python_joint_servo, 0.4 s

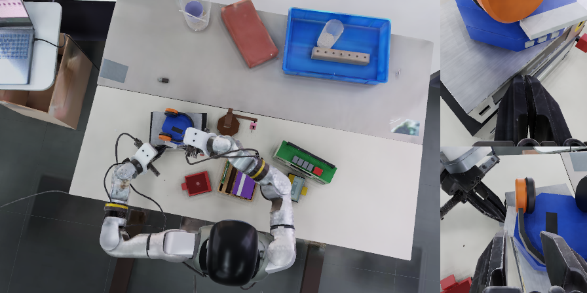R joints -85 -8 41 21 44 54 31, 295 177 184, 8 81 -58, 99 -10 0, 26. L joints 13 74 11 -4 -54 13 -43, 278 248 103, 66 -55 -50, -64 -77 1, 0. Camera 106 41 1333, 16 2 -99, 14 -99 0
right.servo_j([-1.492, -0.140, 0.723, 0.360, 0.760, 0.938, 0.537])
right.gripper.move(0.026)
left.servo_j([0.223, 1.297, 0.185, -0.069, -0.934, 0.233, -0.755])
left.gripper.move(0.000)

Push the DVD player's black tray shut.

right.servo_j([-1.521, -0.071, 0.759, 0.498, 0.712, 0.852, 0.585])
left.servo_j([0.338, 1.299, 0.279, -0.107, -0.944, 0.212, -0.763])
